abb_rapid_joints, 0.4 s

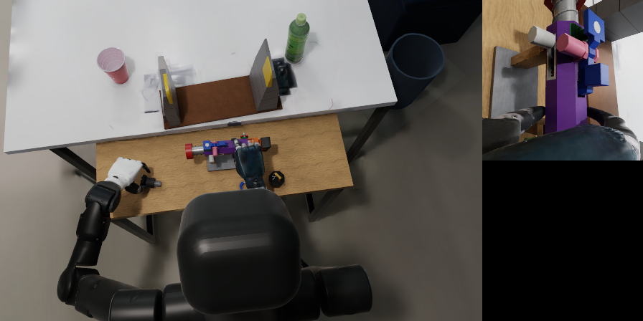R joints -7 8 19 -1 -88 14 -5, 448 -21 61, 64 49 -60, 69 -1 73, 41, tips -19 92 158, -25 153 172, -25 101 110, -42 106 103, -57 111 98. L joints -15 41 -12 -8 51 -8 -49, 395 269 -4, -9 -28 -96, 95 -30 0, 44, tips 7 89 166, 3 145 183, 26 102 112, 42 102 104, 58 110 101. Camera 7 -12 1219, 32 -2 -95, -11 -99 -1
T_ROB_R: MoveAbsJ [-7.4,8.0,19.2,-1.3,-88.1,13.7,-4.8], vmax, fine, tool0;
T_ROB_R: g_MoveTo 40.7;
T_ROB_R: Set_thumb [-19.4,92.3,157.7];
T_ROB_R: Set_index [-25.0,153.4,172.4];
T_ROB_R: Set_middle [-24.8,100.7,109.6];
T_ROB_R: Set_ring [-41.7,105.6,103.0];
T_ROB_R: Set_little [-57.1,111.3,97.9];
T_ROB_L: MoveAbsJ [-15.3,40.7,-11.5,-8.4,51.3,-8.0,-49.3], vmax, fine, tool0;
T_ROB_L: g_MoveTo 44.5;
T_ROB_L: Set_thumb [6.6,89.2,165.6];
T_ROB_L: Set_index [3.5,144.8,182.7];
T_ROB_L: Set_middle [26.0,101.9,112.2];
T_ROB_L: Set_ring [42.1,102.5,103.6];
T_ROB_L: Set_little [57.8,109.6,101.0];

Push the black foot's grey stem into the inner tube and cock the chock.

T_ROB_R: g_MoveTo 0.0;
T_ROB_R: Set_thumb [-19.4,91.5,157.9];
T_ROB_R: Set_index [-25.0,153.7,172.5];
T_ROB_L: MoveAbsJ [-14.7,41.2,-13.1,-7.2,50.6,-6.9,-47.2], vmax, fine, tool0;
T_ROB_L: g_MoveTo 50.9;
T_ROB_L: Set_thumb [6.6,89.6,165.5];
T_ROB_L: Set_index [3.5,144.6,182.6];
